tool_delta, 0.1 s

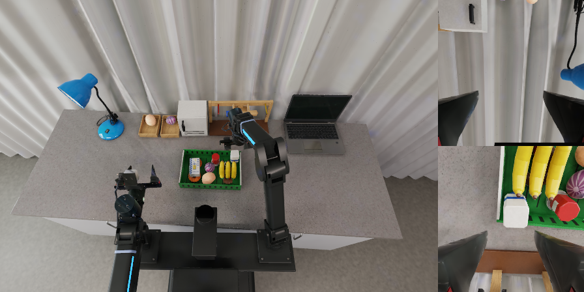R 89 948 540, -1 100 8, -100 0 -8, 59. L -298 816 376, -3 10 99, -100 3 -4, 84. Camera 1094, 0 86 50, 100 0 0

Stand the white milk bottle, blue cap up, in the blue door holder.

R504506522502511501499
